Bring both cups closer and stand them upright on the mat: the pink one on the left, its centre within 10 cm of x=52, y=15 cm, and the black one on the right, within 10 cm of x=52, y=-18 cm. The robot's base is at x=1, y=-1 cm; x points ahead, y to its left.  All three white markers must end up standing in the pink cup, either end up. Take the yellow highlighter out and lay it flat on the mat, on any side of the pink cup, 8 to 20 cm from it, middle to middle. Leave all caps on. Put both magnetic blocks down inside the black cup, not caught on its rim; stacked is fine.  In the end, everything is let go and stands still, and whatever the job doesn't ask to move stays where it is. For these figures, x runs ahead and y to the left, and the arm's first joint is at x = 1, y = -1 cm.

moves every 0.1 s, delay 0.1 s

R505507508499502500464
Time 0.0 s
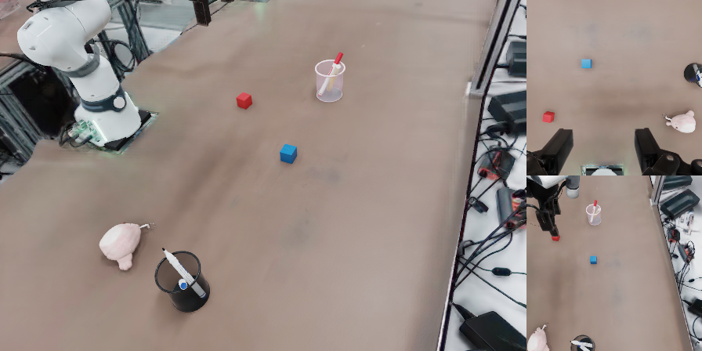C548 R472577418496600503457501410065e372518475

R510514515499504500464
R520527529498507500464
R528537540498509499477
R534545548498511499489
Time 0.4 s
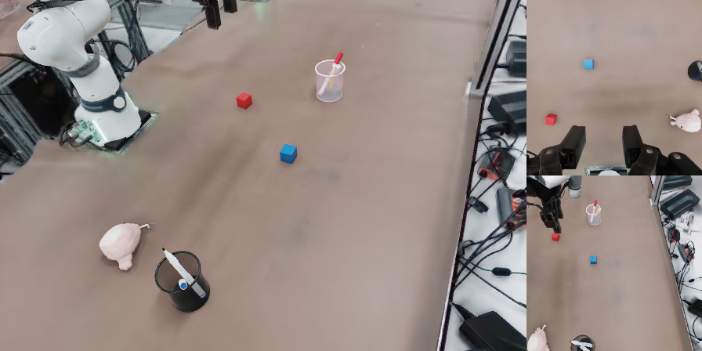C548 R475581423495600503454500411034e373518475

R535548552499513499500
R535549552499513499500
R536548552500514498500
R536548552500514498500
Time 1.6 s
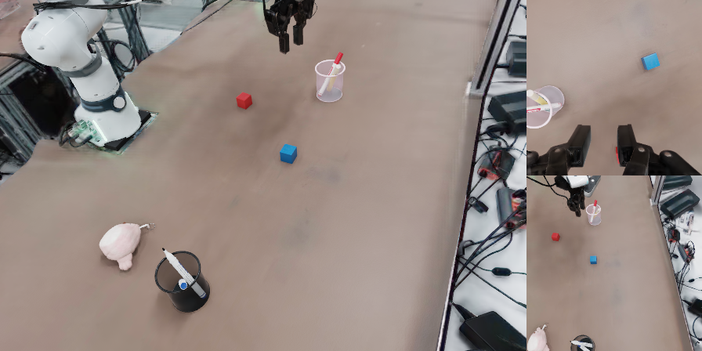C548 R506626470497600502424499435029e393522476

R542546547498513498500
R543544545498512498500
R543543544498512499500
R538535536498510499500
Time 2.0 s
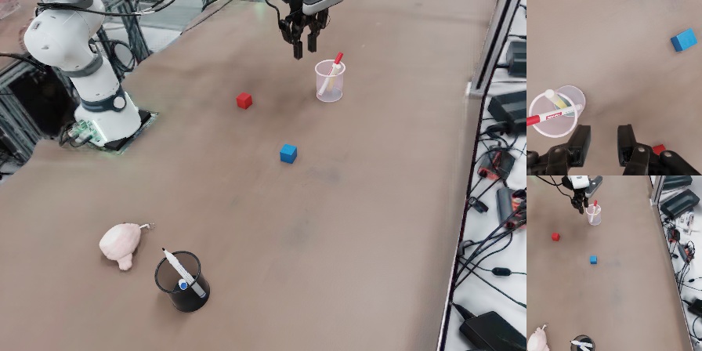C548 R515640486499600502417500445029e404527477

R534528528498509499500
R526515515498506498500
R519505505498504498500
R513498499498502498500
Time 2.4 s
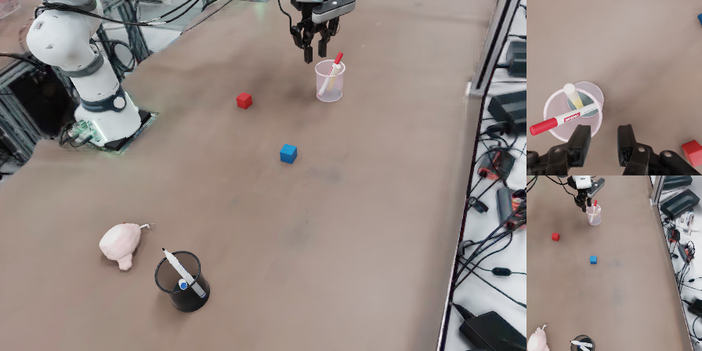C548 R522650495498600502413499451029e414533478

R510495496498501498500
R508495496
R507496496
R506496496
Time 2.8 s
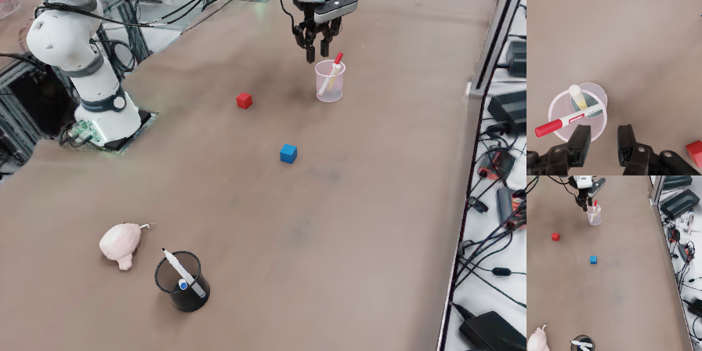C548 R524650495499600502412500452029e415533478

R506496496
R505497497
R504498497
R504498497
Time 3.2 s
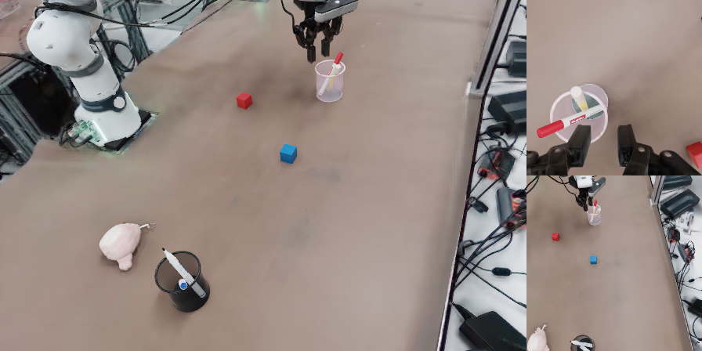C548 R524650495499600502412500452029e415533478

R504498497
R504498497
R504498497
R504498497
R503499498
R502499499
hold
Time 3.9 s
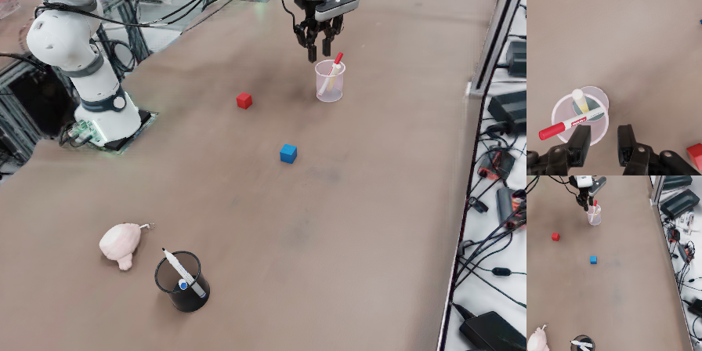C548 R525649494500600501412500452029e415533478

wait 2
R500512502500504500500
R499524504500507500500
R499535505500508500500
R498542506500508500500
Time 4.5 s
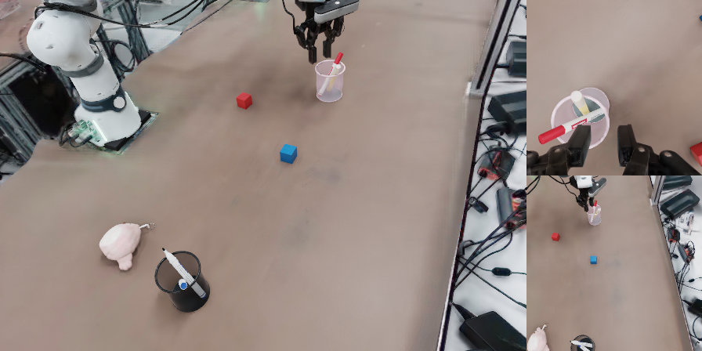C548 R525651495500600501410500456029e416534478

R497542505500506500500
R497538503500504500500
R497529501
R497521500
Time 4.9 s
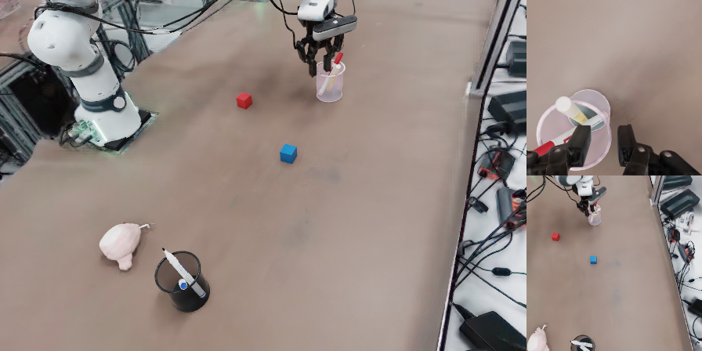C548 R525664496499600501408499462029e421538479

R497512499
R497505499
R497501500499500499472
R497500500499500499472
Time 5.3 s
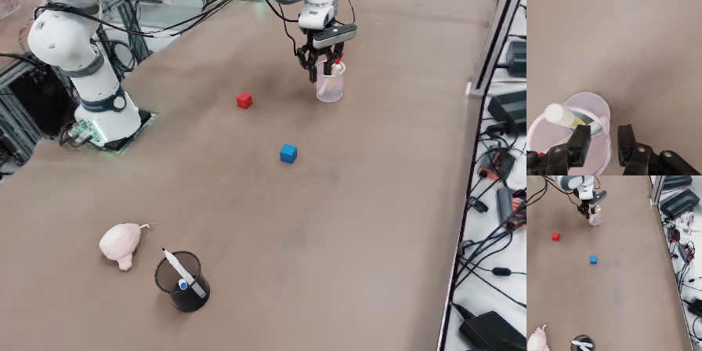C548 R526668496499600501407499462029e423540479

R496500500500500499472
R496500500500500499484
R496500500
R496500500
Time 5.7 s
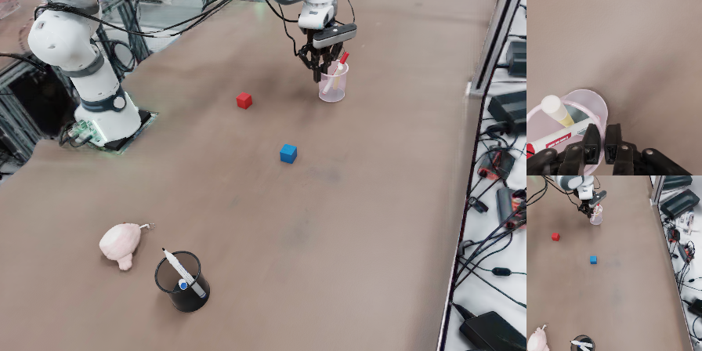C548 R526668496500600500407500462004e423540479

R496499500
R496499500
R496498500
R496498500
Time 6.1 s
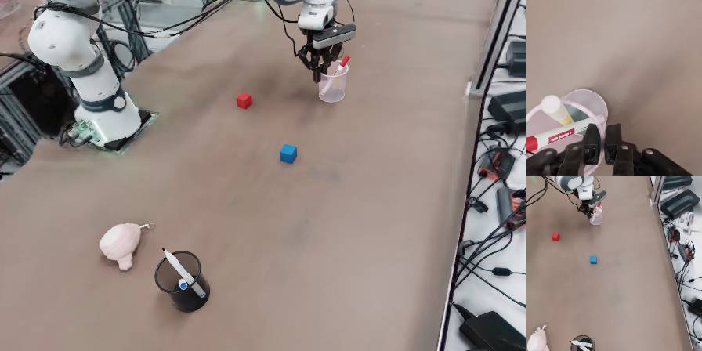C548 R526668496500600500407500462004e423540479

R496498500
R496498500
R495488501
R494478502
R488472495
R480469488
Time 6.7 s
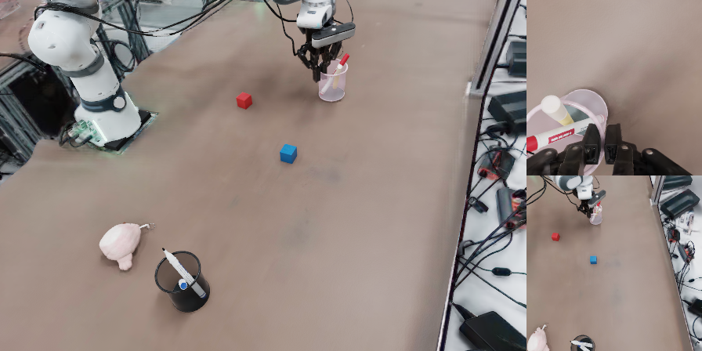C548 R526666496501600500408501462004e421539479

R467476474
R456484463
R450490456501499503497
R449494453502498502497
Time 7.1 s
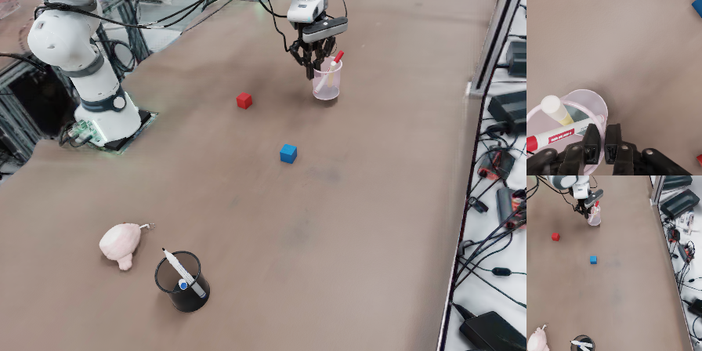C548 R519661489501600498407500463004e414533478

R450494455503498501497
R451494457504498500497
R453493459504498500497
R454493460504498500497
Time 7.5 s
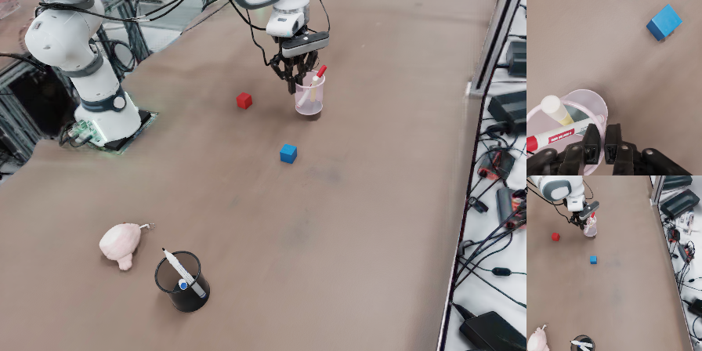C548 R505662475499600497407498463004e405528476

R462496467503498499497
R470500475503498499497
R482506487503499499497
R491511496504498499497
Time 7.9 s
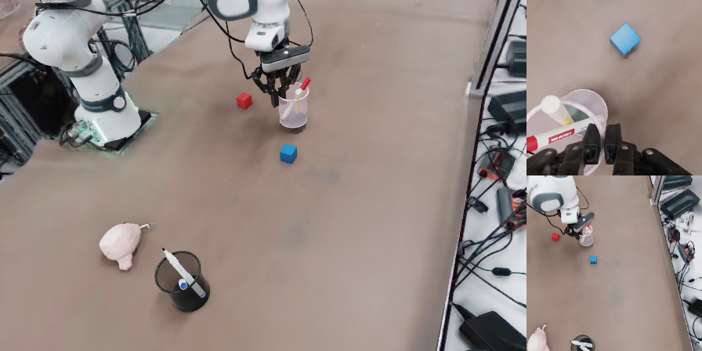C548 R493663464499600497407498463004e398524474

R498511501504498499497
R502510502503498499497
R504507501503498500497
R505505501503498500497
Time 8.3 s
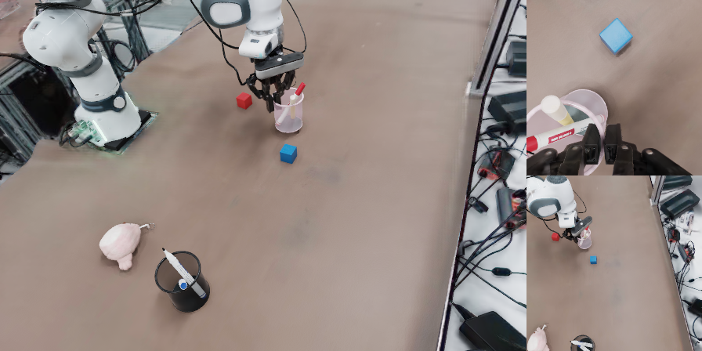C548 R490666463500600498407499463004e397524474

R506503500503498500497
R507503500503498500497
R507503500503498500497
R507503500503498500497
R507503500503498500497
R507503500503498500497
R507503500503498500497
R507502500503499500497
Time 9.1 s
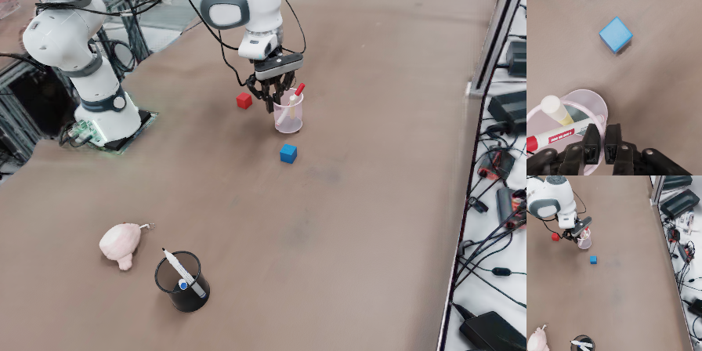C548 R490666464500600498407499463004e398524474

R506501500
R506500500
R505500502
R505499502
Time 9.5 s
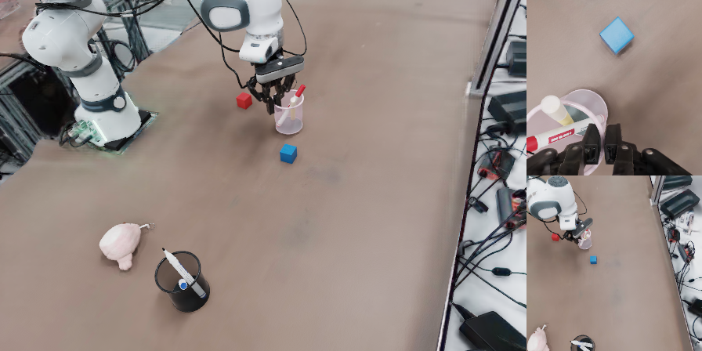C548 R491667463500600500407500462004e398524473

R505499503
R505499503
R505499503
R505499502
R505499502
R504499502
R503500501
R502500501
R502499501
R503499501
R503499501
R502499501501500501522
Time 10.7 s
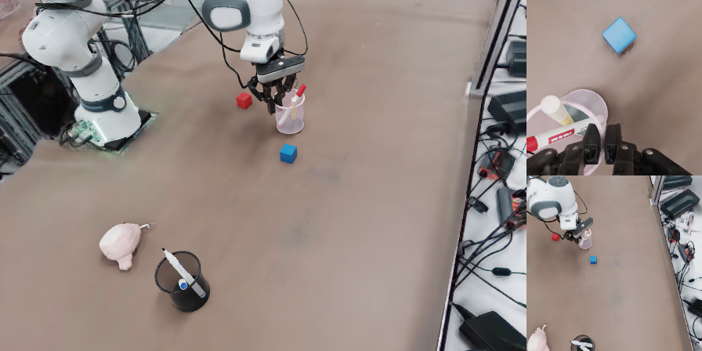C548 R491667463501600500407500462004e399524473

R502499502501500501522
R502499501500500501522
R501500502500499501512
hold
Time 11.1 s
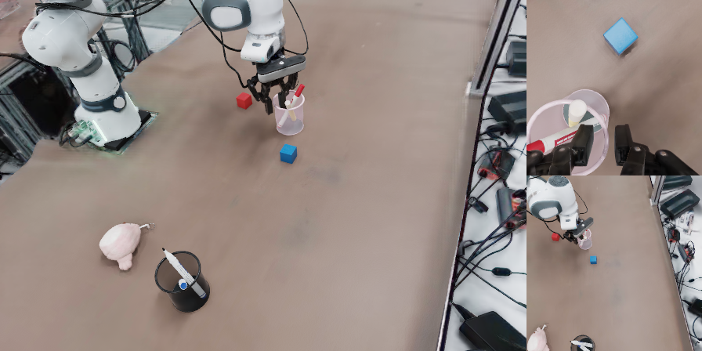C548 R492667463501600500407501462024e399524473

hold
hold
hold
hold
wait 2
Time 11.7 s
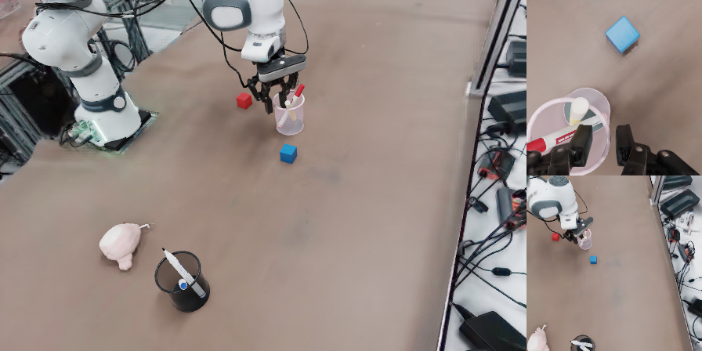C548 R492667464501600500408501462026e399525473

hold
R499489499
R499479499
R500464500499501500500
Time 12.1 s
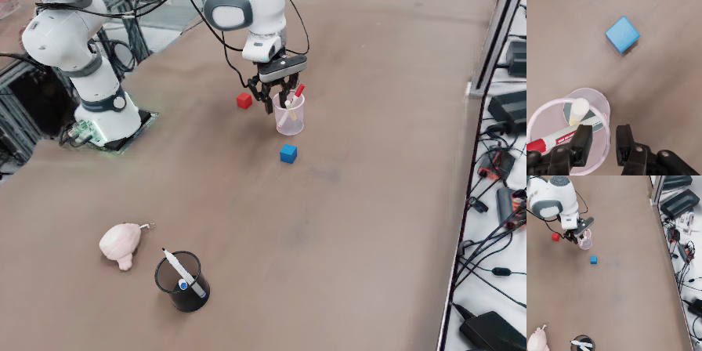C548 R492667464500600500408500462026e399525473

R500450501498501499500
R505446506491504496511
R509447512484507494511
R512460516478509492511
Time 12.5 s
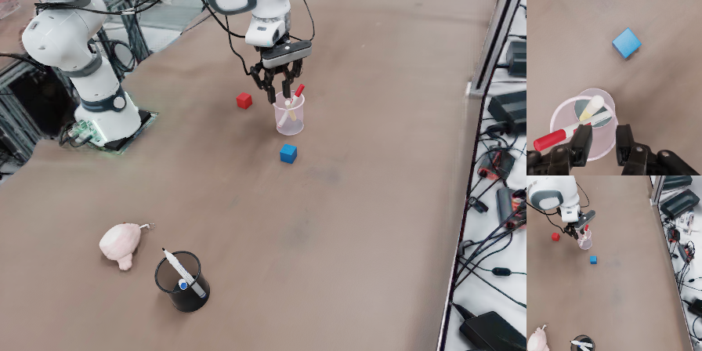C548 R495656464500600497408499462030e396523475

R515473521476511490500
R513483519479509491500
R511489514483508492500
R507492506489506494500
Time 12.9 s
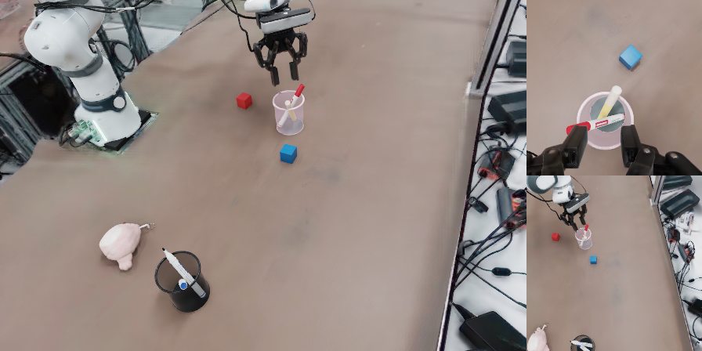C548 R500649469506597475405498469036e393522478

R505495501493504496500
R504497499496503497500
R503498499497502498500
R503499500497502498500
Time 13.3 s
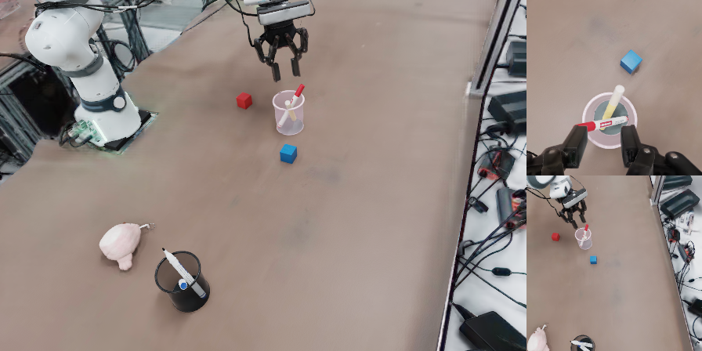C548 R501648470508595469404499472036e393522479

R502499500498502498500
R502499500498502498500
R502499500498502498500
R502499500498502498500
R502499500498502498500
R502499500498502498500
R502500501498502498500
hold
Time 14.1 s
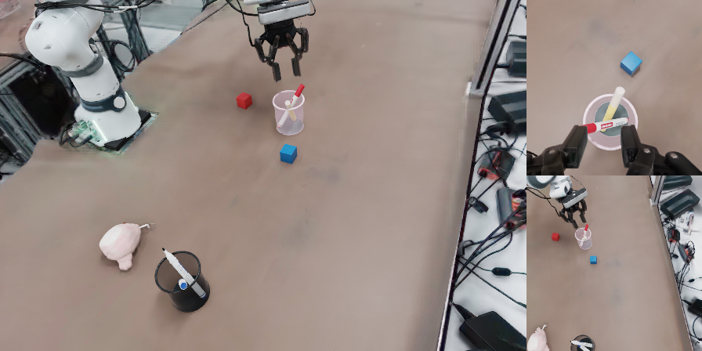C548 R501647470508594468404499473036e393522479

hold
hold
hold
hold
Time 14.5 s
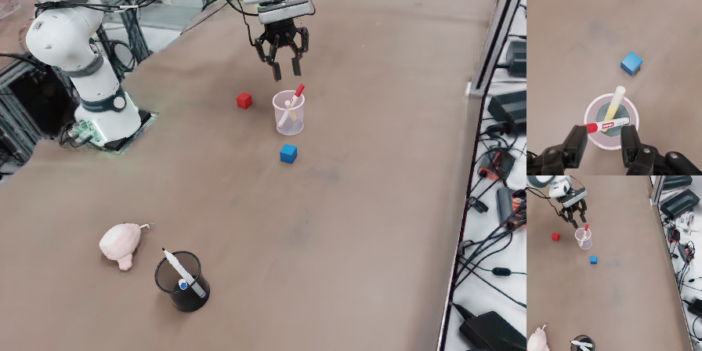C548 R502647470509594467403500474036e393522479

hold
hold
R500500496500505500500
R500501492501510500500
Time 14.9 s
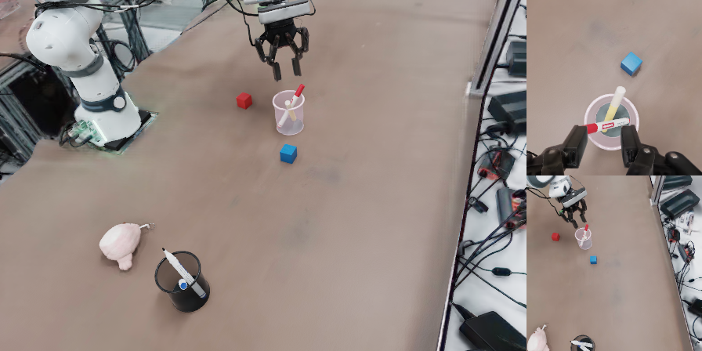C548 R502647470509594467403500474036e393522479

R501501487501515501500
R501502485501518501500
R502503485501520501500
R501504486502521501500
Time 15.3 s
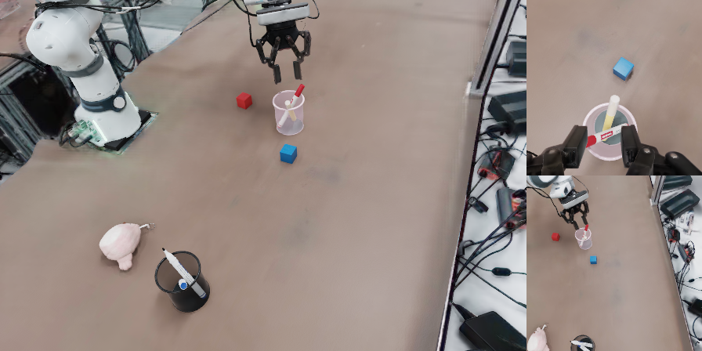C548 R502647465505594465401501488036e395523479

R501508486502521501500
R500510487502521501500
R499518489503517501500
R498524490503513501500
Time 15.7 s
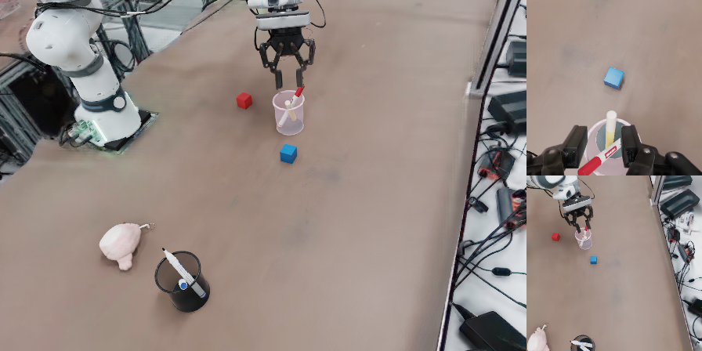C548 R502649459498593463400501508036e400525478

R497529492504508501500
R497532493504505501500
R499527495504502500500
R500523496503501499500
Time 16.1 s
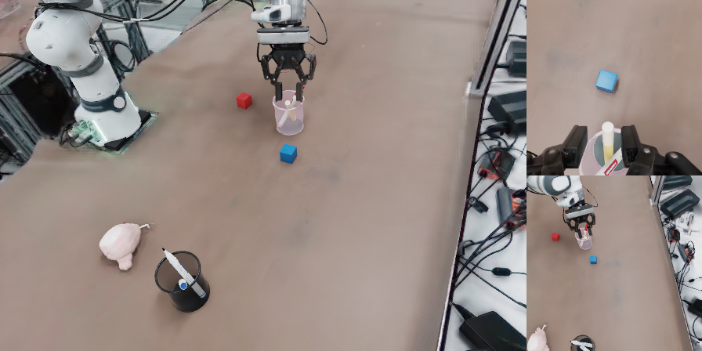C548 R501657456493593464401499517036e405527476

R501514498503501499500
R501507499
R501502500502500498464
R502500500502500498464
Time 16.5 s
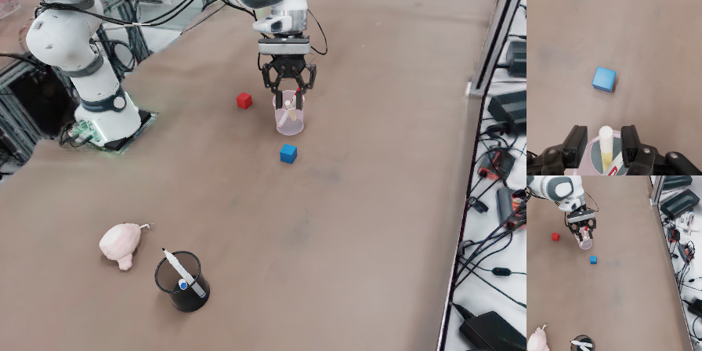C548 R501661455492593465402499518036e407529476

R502499500502500498465
R501501500502500499477
R499502500502500499486
R499502500502500499486
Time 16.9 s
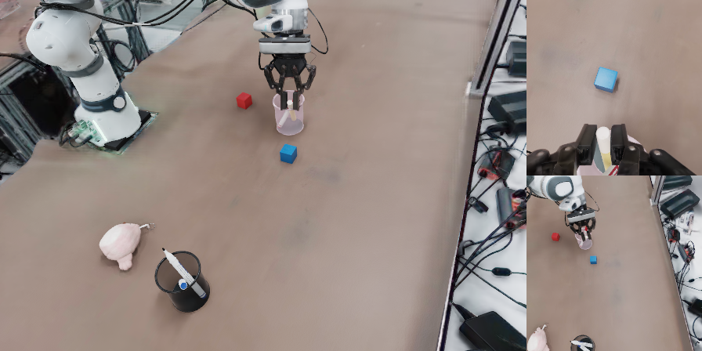C548 R502661455493593465402499518015e407528476

R499502500502500499486
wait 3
R499502501
R497489499
R496477496
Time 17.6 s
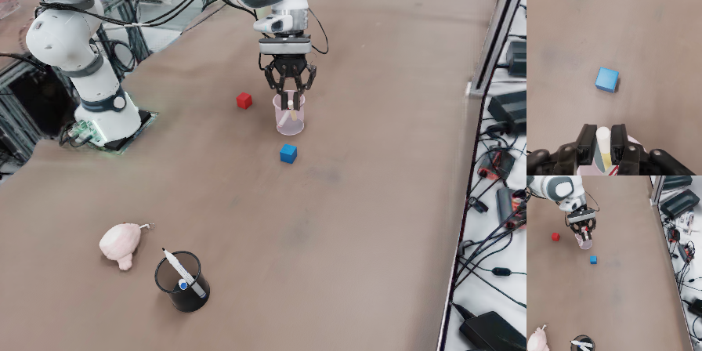C548 R502661455493594465402500518015e407528476

R495458492
R493440490
R489428490
R487422492
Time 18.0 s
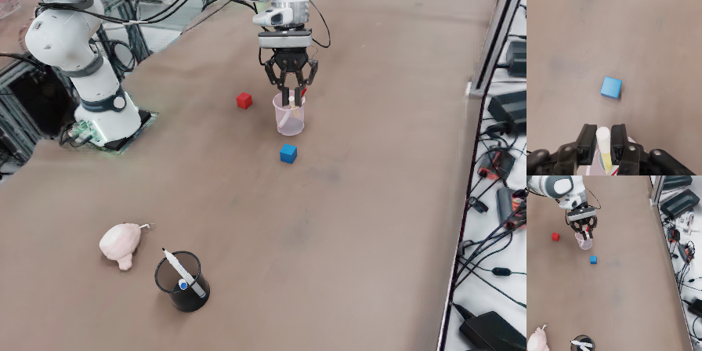C548 R503653451495593465402502519015e403527475

R483427492505498501490
R481435491508498501490
R473465487518498499490
R466492482527498498490
